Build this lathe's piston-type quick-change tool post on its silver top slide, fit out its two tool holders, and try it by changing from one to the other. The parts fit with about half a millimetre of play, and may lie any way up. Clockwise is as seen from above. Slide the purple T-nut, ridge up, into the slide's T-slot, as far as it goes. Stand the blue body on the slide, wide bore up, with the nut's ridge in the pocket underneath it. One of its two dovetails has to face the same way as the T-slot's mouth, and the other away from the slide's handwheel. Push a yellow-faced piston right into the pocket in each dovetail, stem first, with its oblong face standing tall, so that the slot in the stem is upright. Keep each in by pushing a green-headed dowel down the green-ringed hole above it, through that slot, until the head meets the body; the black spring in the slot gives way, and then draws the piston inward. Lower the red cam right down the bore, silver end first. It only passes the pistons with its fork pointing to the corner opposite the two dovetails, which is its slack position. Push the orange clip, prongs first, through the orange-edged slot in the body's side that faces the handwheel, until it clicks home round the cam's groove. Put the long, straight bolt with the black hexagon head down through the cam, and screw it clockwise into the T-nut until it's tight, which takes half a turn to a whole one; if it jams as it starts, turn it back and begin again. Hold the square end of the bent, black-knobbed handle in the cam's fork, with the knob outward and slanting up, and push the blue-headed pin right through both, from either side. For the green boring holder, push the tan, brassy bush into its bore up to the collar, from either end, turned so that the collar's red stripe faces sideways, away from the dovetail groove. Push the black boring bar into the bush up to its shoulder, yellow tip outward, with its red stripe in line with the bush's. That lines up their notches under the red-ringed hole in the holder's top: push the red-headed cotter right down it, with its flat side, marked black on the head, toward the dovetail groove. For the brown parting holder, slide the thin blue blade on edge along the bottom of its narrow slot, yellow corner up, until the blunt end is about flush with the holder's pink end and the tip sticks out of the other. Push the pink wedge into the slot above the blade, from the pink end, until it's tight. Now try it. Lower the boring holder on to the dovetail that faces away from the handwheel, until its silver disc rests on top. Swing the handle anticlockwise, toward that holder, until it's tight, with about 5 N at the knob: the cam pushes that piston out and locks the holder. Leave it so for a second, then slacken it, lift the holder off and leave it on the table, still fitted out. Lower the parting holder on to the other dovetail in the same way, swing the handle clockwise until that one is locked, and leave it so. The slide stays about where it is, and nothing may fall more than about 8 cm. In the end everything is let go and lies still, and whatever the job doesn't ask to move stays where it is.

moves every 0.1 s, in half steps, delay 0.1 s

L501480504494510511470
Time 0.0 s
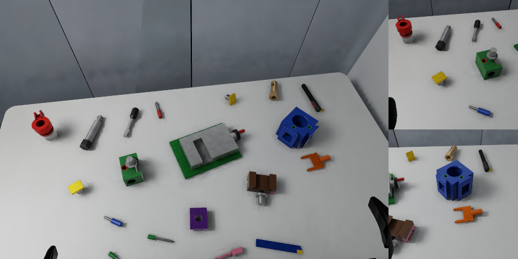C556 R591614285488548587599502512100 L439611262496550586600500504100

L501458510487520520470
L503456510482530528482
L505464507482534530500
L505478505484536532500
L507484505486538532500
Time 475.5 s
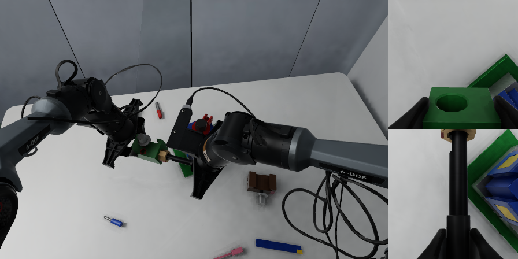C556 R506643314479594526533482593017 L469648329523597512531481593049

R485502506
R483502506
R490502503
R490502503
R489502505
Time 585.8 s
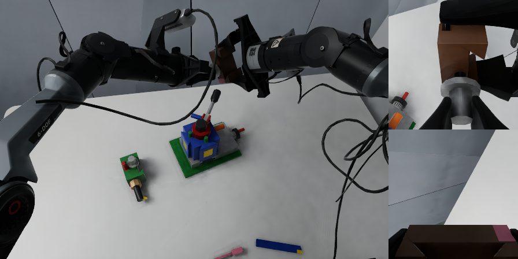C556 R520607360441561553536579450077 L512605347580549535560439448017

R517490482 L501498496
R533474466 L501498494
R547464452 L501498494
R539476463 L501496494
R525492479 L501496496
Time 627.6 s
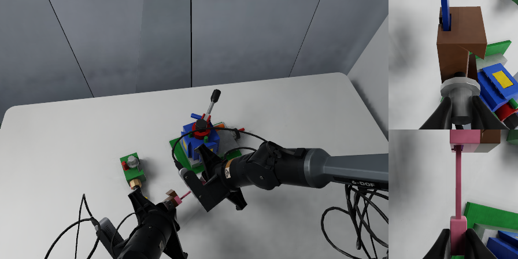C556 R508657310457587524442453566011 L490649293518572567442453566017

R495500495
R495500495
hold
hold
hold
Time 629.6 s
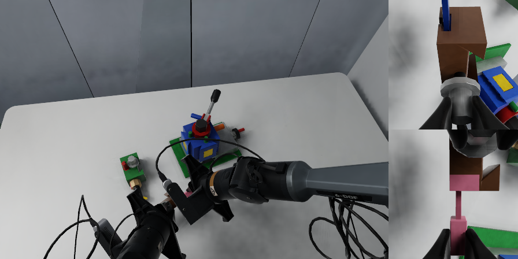C556 R501659305458587525443453567011 L489650292517573567443452567017

R472486486499498508490 L519484507503504496490
R474486484499496508490 L519486507503504494490
R476486485499496508490 L520486505503504494490
R476486485499496508490 L520486505503504494490
R476486485499496508490 L520486505503504494490
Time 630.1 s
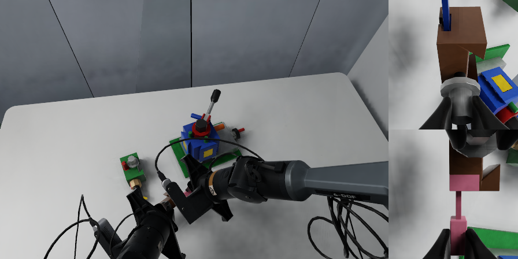C556 R501659305458587525443453568011 L489650292516573567443452566017

R476486485501496508490 L520486505503504494490
R478486485501496506490 L520486505503504494490
R478486485501498506490 L520486505503504494490
R478486485501498506490 L520486505503504494490
R478486487501496506490 L520486505503504494490
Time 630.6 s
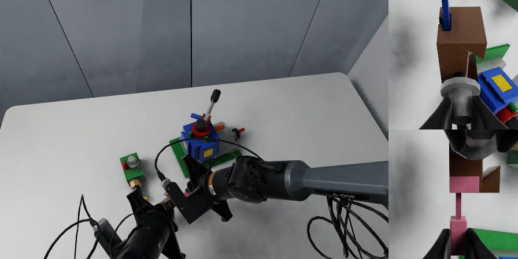C556 R501659305458587525443453568011 L489650292516573567443452566017

R478486487501496506490 L520486505503504494490
R478486487501496506490 L520486505503504494490
R478486487501496508490 L520486505503504494490
R478486487501496508490 L520486505503504494490
R478486487501496508490 L520486505503504494490
R478486487501496508490 L520486505503504494490
R481488487498494512490 L518488504503504494490
R483488490498494516490 L518488504
R481492487496494518490 L518488504
R485496490496498514490 L510494499
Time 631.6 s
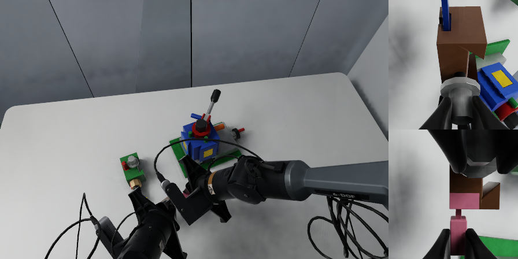C556 R499659304455586522443453567011 L490649293517572567443452567017

R481490487499496508490 L510494501
R478488485502494502490 L508494501
R478486485504494503490 L508494501
R480488485502494502490 L508494499
R482488485502494502490 L508494499
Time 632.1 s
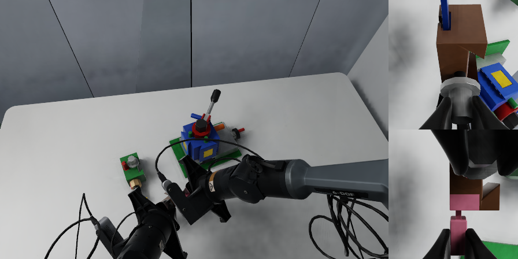C556 R499659304453585521443452567011 L490649293517572567442452566017

R482488485502494502490 L508494499
R482488483501496504490 L508494499
R482488483501496504490 L508494499
R482488485501496504490 L510496499
R482488485501494504490 L508494499
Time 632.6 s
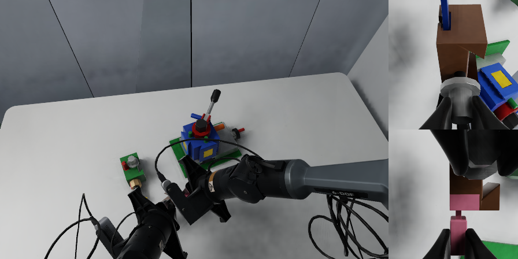C556 R499659304453586521443452567011 L490649293517572567442452566017

R482488483501494504490 L508494499
R482488485501494504490 L508496499
R482488485501496504490 L508496499
R482488485501496504490 L508494499
R482488483501496504490 L508494499
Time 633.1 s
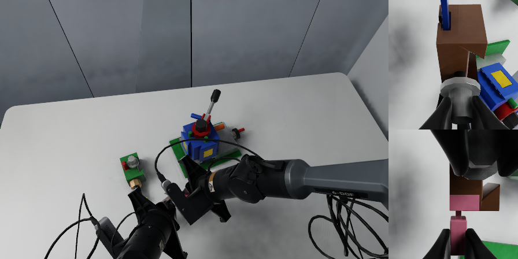C556 R499659304453586521443452566011 L490649293517572567442452566017

R482488485501496504514 L508496499
R482490485501496504512 L508494499
R491490493501496504509 L508494499
R513494510 L499502496
R518496517 L499502496
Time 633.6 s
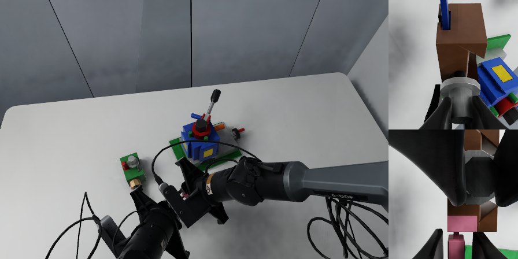C556 R497658302452585521442451566022 L491648293519571568442452566017

R524496519 L498502498
R527496522 L498504498
R529498524 L496504497
R531502524 L492506497
R533502525 L492506499
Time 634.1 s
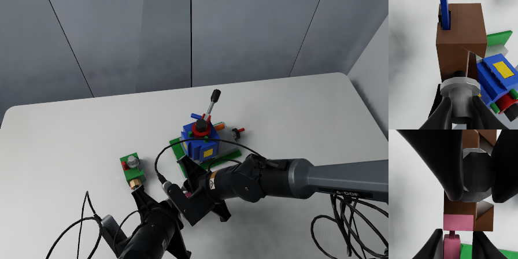C556 R498657303450584520441450564022 L492647293520571568442453567017

R537504529501504496500 L492508497
R533504527499506496500 L492508497
R529504522499506496500 L492506499
R528502520499506496500 L492506497
R526502518499506496500 L492506497
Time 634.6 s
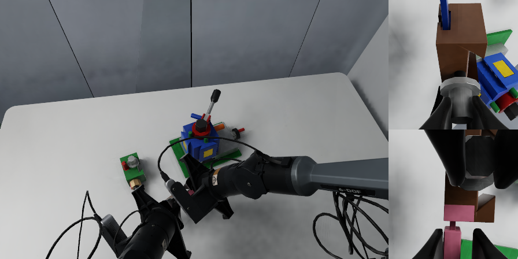C556 R499657304450584520441450563022 L492647293521571568443453567017

R526502518498506498500 L492506499
R526502518 L494506499
R520502515 L496504499
R513504508
R506502501
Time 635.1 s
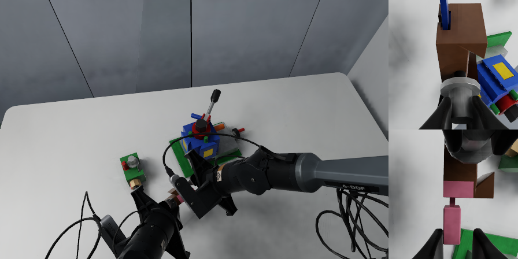C556 R502657306451584521442450564022 L492648293520571568443452567017

R502502498
hold
hold
hold
hold
R517494522510504501500
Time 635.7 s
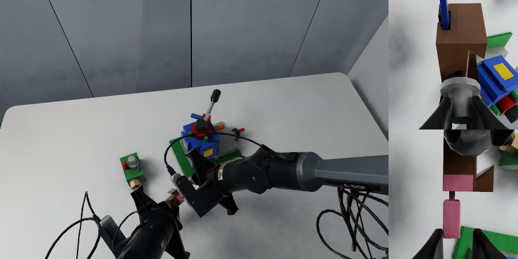C556 R502657307451585521442450565022 L492648293520571568443452567017

R532486549522508503500
R533484555526508503500
R546466550531506510478
R561450540534504515478
R561442524535498523491
